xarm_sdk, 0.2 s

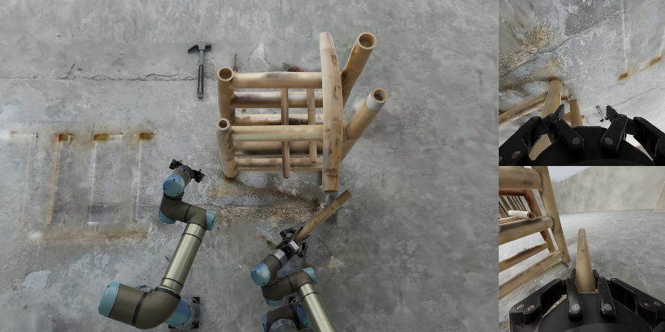R 319 -250 272, 61 -63 -48, -75 -65 -12, 38. L 607 238 307, 53 -8 -84, 41 89 17, 88. Camera 2 3 2158, 31 -1 -95, 0 -100 1
right.set_servo_cartesian([319.0, -250.2, 271.9, -165.8, -60.5, -61.9])
right.set_gripper_position(364)
left.set_servo_cartesian([606.8, 237.7, 307.2, 168.3, 30.8, 149.1])
left.set_gripper_position(850)

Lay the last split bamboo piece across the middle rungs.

right.set_servo_cartesian([310.6, -201.6, 322.4, -158.1, -64.0, -59.2])
right.set_gripper_position(0)
